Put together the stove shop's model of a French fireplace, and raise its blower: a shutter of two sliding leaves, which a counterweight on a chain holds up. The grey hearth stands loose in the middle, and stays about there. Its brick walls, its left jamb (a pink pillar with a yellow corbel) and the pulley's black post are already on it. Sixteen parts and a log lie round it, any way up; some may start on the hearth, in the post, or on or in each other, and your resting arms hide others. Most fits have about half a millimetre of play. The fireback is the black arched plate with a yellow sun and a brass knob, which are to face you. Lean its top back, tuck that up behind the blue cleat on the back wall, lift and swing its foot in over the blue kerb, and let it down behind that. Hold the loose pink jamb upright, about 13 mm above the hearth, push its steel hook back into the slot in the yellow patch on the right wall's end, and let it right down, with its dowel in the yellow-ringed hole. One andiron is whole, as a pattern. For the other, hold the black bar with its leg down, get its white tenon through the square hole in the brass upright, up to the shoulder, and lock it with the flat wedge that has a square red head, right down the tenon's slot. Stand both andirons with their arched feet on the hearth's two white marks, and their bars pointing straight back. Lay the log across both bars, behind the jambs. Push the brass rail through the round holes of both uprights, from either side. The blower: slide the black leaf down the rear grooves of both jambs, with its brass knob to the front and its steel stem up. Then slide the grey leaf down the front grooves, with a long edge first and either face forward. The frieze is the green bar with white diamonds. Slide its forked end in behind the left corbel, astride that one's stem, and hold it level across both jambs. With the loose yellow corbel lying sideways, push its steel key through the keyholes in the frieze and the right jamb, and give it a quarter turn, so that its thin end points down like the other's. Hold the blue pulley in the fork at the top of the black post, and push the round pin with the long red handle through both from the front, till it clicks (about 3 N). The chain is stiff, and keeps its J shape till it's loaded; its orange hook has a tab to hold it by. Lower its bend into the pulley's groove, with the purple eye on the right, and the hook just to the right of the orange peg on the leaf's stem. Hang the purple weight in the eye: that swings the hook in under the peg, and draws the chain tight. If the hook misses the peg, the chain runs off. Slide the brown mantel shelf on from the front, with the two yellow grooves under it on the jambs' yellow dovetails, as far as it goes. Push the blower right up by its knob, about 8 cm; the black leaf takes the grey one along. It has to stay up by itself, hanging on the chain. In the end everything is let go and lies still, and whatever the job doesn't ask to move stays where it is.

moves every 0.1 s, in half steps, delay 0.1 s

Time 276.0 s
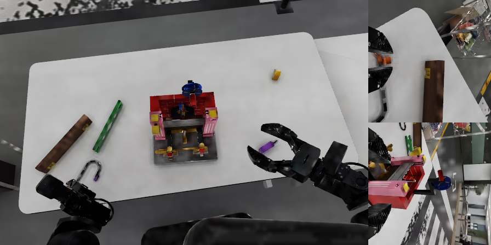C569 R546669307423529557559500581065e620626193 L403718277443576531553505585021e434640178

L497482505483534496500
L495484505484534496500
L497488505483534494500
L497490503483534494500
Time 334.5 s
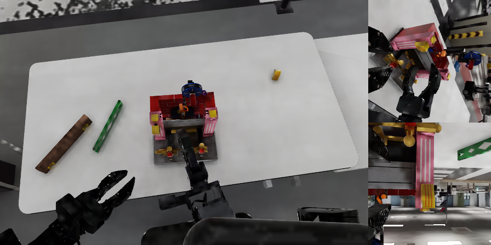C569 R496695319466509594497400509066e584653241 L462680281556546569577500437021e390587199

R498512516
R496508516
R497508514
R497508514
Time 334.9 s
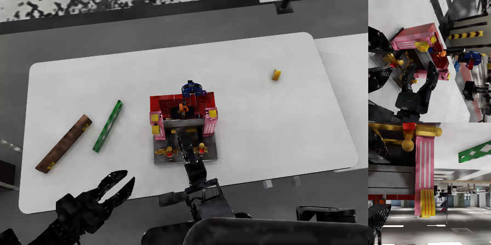C569 R495697321467510594497400509066e582653242 L462680281556546569577500437021e390587199

R496510516
R499506512
R502500507
R501498504
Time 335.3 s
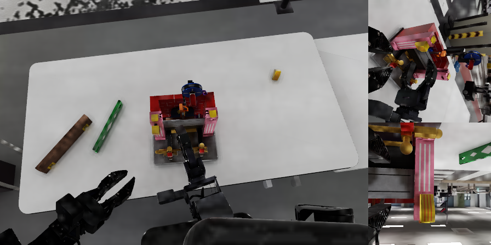C569 R494699322467510594497400509066e581653242 L462680281556546569577500437021e390587199

R501498504
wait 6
R495502511
R491504519
R491504520
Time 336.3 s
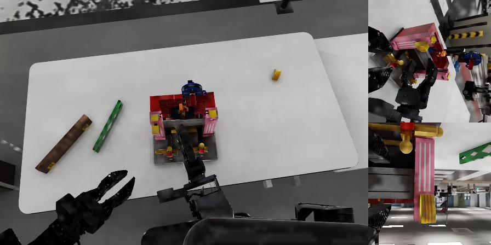C569 R494699324467509594497400509066e580653243 L462680281556546569577500437021e390587199

R493502513
R495502511
R493502511
R495500511
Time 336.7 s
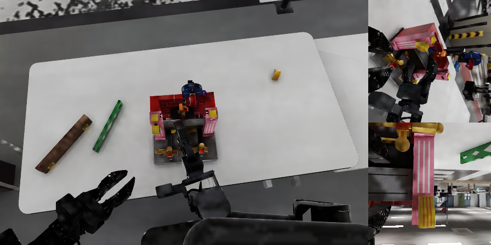C569 R493700327467509594497400509066e579653245 L462680281556546569577500437021e390587199

R495500511
R495502513
R494502509
R497502503
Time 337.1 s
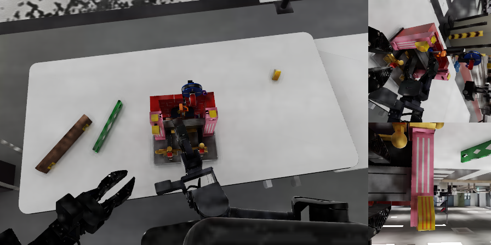C569 R492700330467509594497400509066e578653246 L462680281556546569577500437021e390587199

Re496498509
R498502500502500500460e498498510
R499502498502500500460
R499502498500500500460
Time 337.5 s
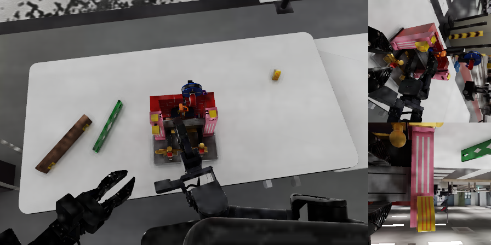C569 R492700330467508594497400508058e577652247 L462680281556546569577500437021e390587199

R498502500498500500460
R498500500500500500460
R500500498
R500502498
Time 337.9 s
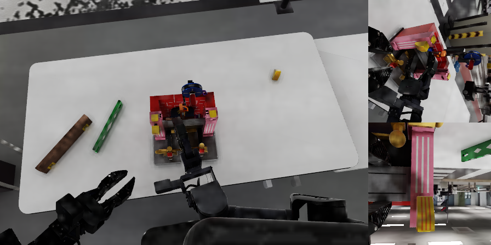C569 R492700330467508594497400508058e577652247 L462680281556546569577500437021e390587199

hold
hold
hold
R500496500
R500490500
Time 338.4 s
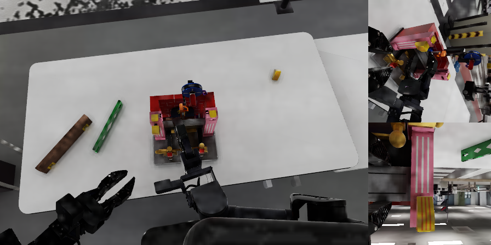C569 R492700330467508594497400508058e577652247 L462680281556546569577500437021e390587199

R500486500
R500482500
R500486500
R498492500
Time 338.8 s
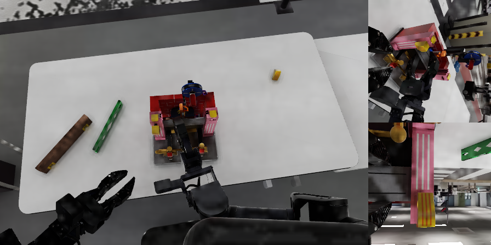C569 R492698330467509594497400509058e578652248 L462680281556546569577500437021e390587199

R498496500
R500496500
R500496502
R500496502
R500496500
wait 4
R500480500
R500462500
R498450500
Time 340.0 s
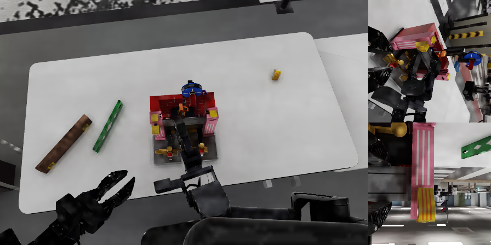C569 R492695330467509594497400508058e579652248 L462680281556546569577500437021e390587199

R498452500
R498450501
R498450501
R498450501
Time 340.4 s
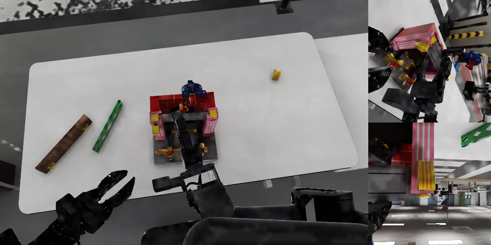C569 R492686330467509594497400508057e582651252 L462680281556546569577500437021e390587199

R498452501
R498452501
R498452501
R500470502e504500499
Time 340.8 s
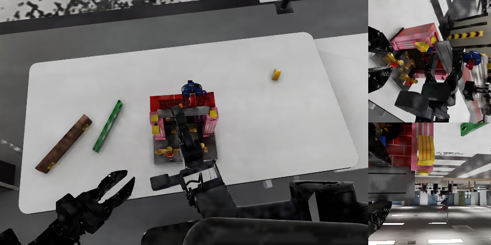C569 R492676330467509594497400508057e583650255 L462680281556546569577500437021e390587199

R500490502e503504488
R504508501
R503504503
R503502503
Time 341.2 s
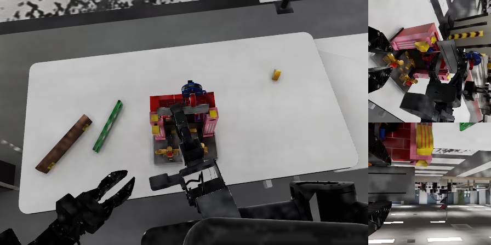C569 R492673330466508594497400507057e584650255 L462680281556546569577500437021e390587199

R503502503
hold
hold
hold
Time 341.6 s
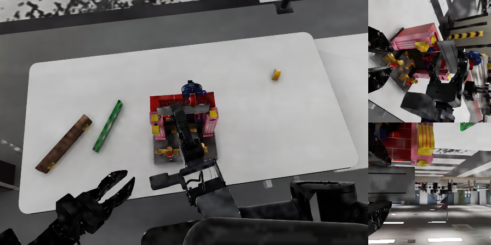C569 R492673330467508594497400508057e584650255 L462680281556546569577500437021e390587199

R506490475502498500490
R512480449
R526498436502494499490
R535516439505492497490e553506441
R546528445505494497490e558506430
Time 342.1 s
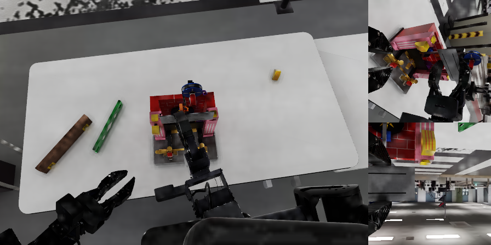C569 R496671321464505593497400505057e589650252 L462680281556546569577500437021e390587199

R555536460500496498490
R563532476501496496490
R560526483
R536518488e536492470
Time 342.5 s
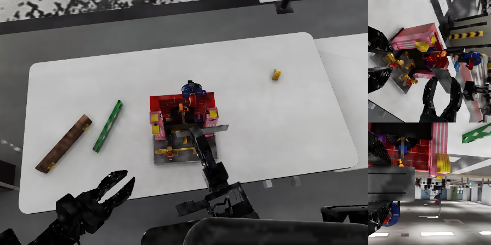C569 R507677314461504592494400502057e601649243 L462680281556546569577500437021e390587199

R529508491500494500490e539488474
R535504492500492500490
R538504497500494500490
R526500496
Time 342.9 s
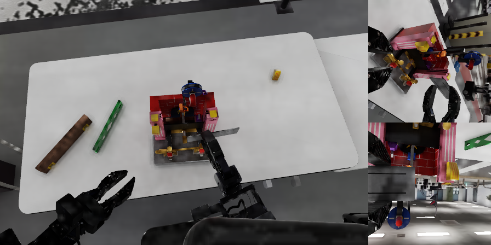C569 R514679312457505590494400502057e610646239 L462680281556546569577500437021e390587199

R521500497501496502490
R515502496
R515502497500496500490
R513500497
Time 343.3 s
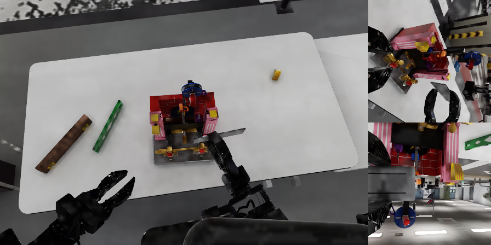C569 R518680311455504589495400502057e615643238 L462680281556546569577500437021e390587199

R515500499
R513500497500498500490
R507500498
hold
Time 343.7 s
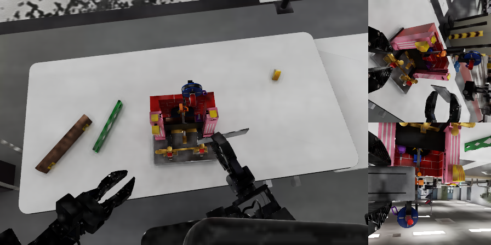C569 R520680311453504588495400502057e618641239 L462680281556546569577500437021e390587199

hold
hold
R520494494498498501490 L522510520505498497500
R542490489495498503490 L543520537512496493500
R550490489 L547520544514494491500
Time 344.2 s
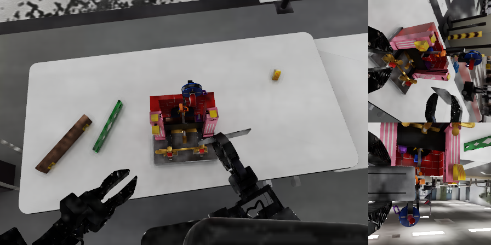C569 R523679310452505588496400503057e621639238 L465681283557544570578500437021e391592199

R538490489496506501490 L543520545514494491500
R533492490496510501490 L546522548515494489500
R529492491496510501490 L543520545513494491500
R524494493496514499490 L542522547514494491500
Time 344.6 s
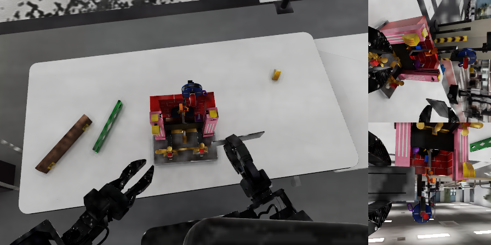C569 R531677308456507590497400506057e626636236 L475686292557532576580500440021e396610199

R518496494498518500490 L546522550516494492500
R510496492500518502490 L543524545513494491500
R506500493498510501490 L540522547513494491495
R501500496 L544522550514494491495
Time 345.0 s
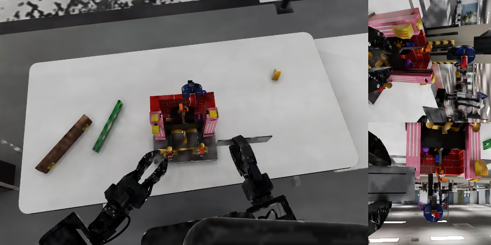C569 R534677307466508594498400508057e623638232 L485691301555521581582501443021e406626202

L543522545514494491500
L543524545514494491500e578568517
L544526550513494491500e587566521
L537524544510492492500
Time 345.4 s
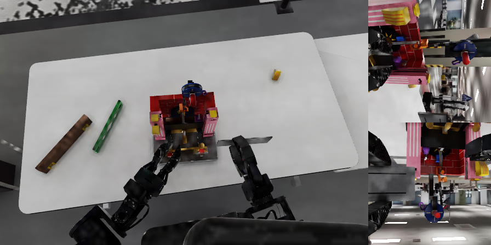C569 R534677307467508594498400508057e623638232 L495695310554508584584500446017e420640206

Re501500488 L528518540507494496500
Re501500486 L524510539507496498500
L520504536505498497500
L516504527
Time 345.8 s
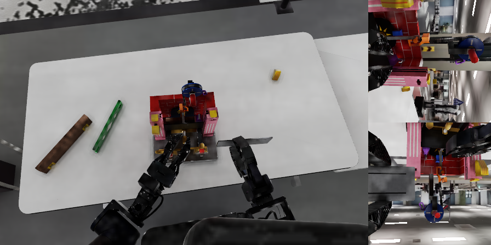C569 R534677307467508594498400508057e623638231 L501698317551502586586500449017e433648211

L511500523
L509498521
L507498520
L508498518
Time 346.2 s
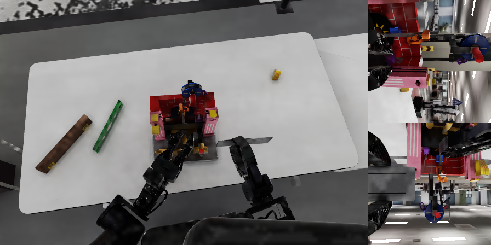C569 R534677307467508594498400508057e623638230 L504699320551501586586499449017e437649214

L508496518
L508496516
L506496516
L503498511
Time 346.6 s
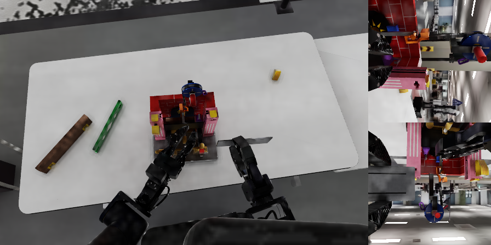C569 R534677307467508594498400508057e623638230 L505699323551501586586499449017e438649215

L502498507
L501498504
L501496504
L501496504
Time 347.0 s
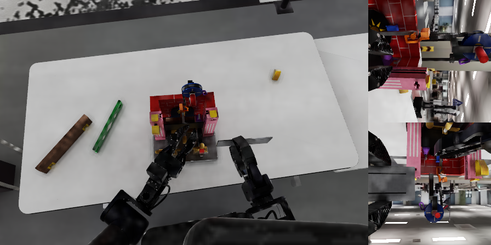C569 R534676307467508594498400508057e623638230 L505699324551501586586500449017e439650216

L501496504
L501496504
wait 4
L503500505502502500500
L506498510
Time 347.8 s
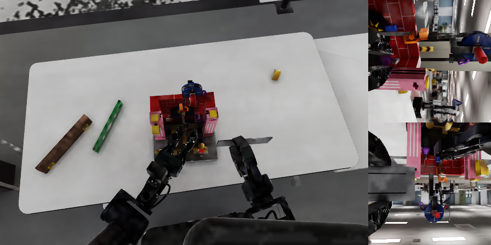C569 R534676307467508594498400508057e623638230 L506698324551501586586500449017e439650217

L507498512502502500500
L507500512500504500500
L504500507
L504500507500502500500
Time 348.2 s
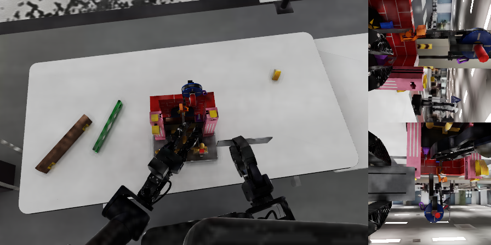C569 R534676307467508594498400508057e623638230 L507698327553500585585500447017e440650219

L508500508502504500500
L509500513
L506502510500502500500
L508502508
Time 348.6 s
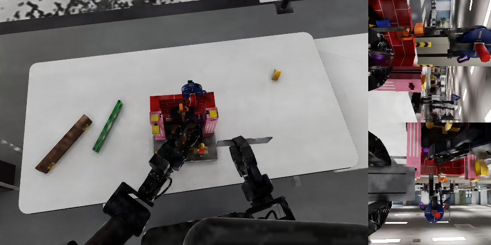C569 R534676307467508594498400508057e623638230 L509697329555499584584500445017e442650221

L508502510
L508500510
L506502510
L504504507
